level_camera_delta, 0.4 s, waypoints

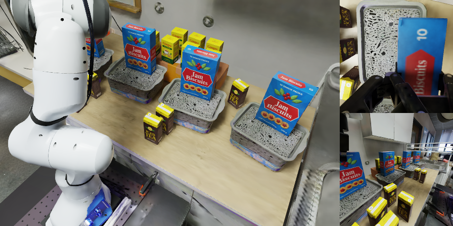R -384 515 1049, -12 99 3, 36 1 93, 46. Camera 790, 2 73 68, 100 -2 0

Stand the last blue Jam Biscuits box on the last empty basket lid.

R498504506502499500460
